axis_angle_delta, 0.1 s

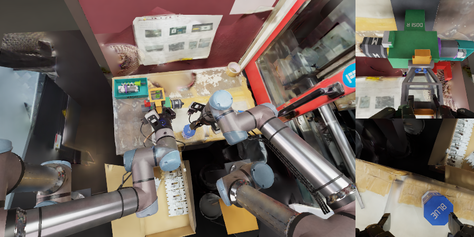R 289 -239 158, 2 0 -100, -26 97 0, 88. L 386 -27 249, 91 2 -41, -2 100 0, 29. Camera 63 10 982, 32 -15 -94, -17 -98 10

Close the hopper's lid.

right position: 0.0 0.0 0.0
left position: 0.1 0.0 -0.6; rotation: 0.20 -0.98 0.02 1.0; gripper: 0.0
